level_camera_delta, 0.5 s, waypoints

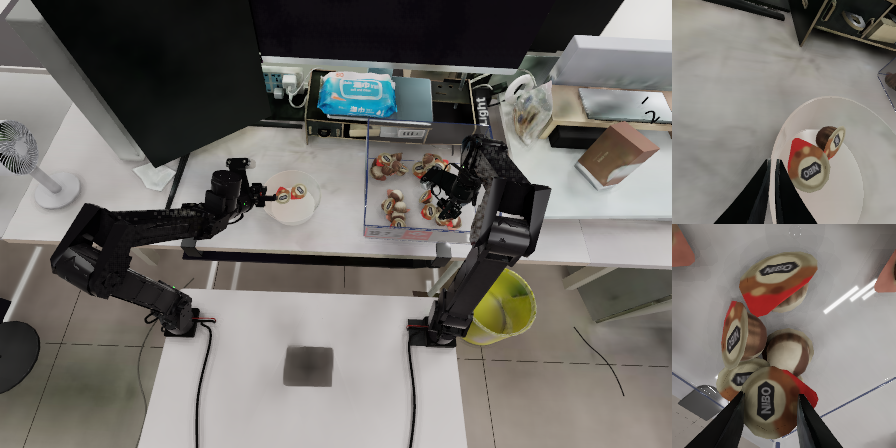R 325 846 474, 0 100 -3, 69 2 73, 35. L -180 833 530, 37 59 72, 92 -32 -21, 5. Camera 890, 2 89 46, 100 -2 0

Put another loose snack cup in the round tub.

R447411504502496507478 L500500500500500500495
